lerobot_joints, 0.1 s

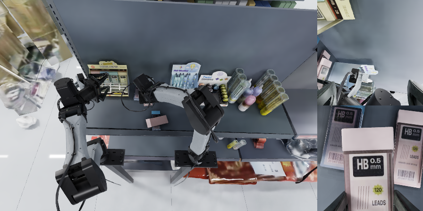R joints 45 99 62 -26 13 32, 313 25 68, 47 15 -87, 18 -98 -7, 47. L joints 24 45 32 -9 55 -72, 280 203 246, 81 -54 -22, 18 -12 98, 75. Camera -181 -26 844, 50 -1 -87, 2 -100 3
{"right_j1.pos": 44.6, "right_j2.pos": 99.3, "right_j3.pos": 62.4, "right_j4.pos": -26.1, "right_j5.pos": 13.0, "right_j6.pos": 32.1, "right_grip.pos": 48, "left_j1.pos": 23.6, "left_j2.pos": 45.4, "left_j3.pos": 32.3, "left_j4.pos": -8.9, "left_j5.pos": 55.1, "left_j6.pos": -71.7, "left_grip.pos": 76}

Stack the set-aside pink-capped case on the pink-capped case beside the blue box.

{"right_j1.pos": 44.2, "right_j2.pos": 99.5, "right_j3.pos": 62.5, "right_j4.pos": -26.0, "right_j5.pos": 12.8, "right_j6.pos": 32.1, "right_grip.pos": 41, "left_j1.pos": 23.6, "left_j2.pos": 45.4, "left_j3.pos": 32.3, "left_j4.pos": -8.9, "left_j5.pos": 55.1, "left_j6.pos": -71.7, "left_grip.pos": 76}
